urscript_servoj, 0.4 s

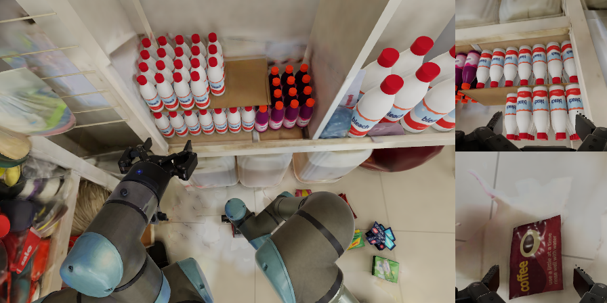R joints 138 -14 89 -166 -91 36, 303 162 46, 0 0 -100, -22 97 0, 87. L joints -61 -34 -152 -31 66 17, 375 307 731, 84 0 -54, -1 100 -1, 88. Camera 166 111 1253, 36 11 -93, 13 -99 -7
servoj([2.4154, -0.2419, 1.5562, -2.8889, -1.5826, 0.6346]) # right
rq_move(2) # right
servoj([-1.0702, -0.5912, -2.6487, -0.5380, 1.1475, 0.2896]) # left
rq_move(0) # left

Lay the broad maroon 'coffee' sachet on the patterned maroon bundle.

servoj([2.4209, -0.1927, 1.5247, -2.9078, -1.5823, 0.6399]) # right
rq_move(0) # right
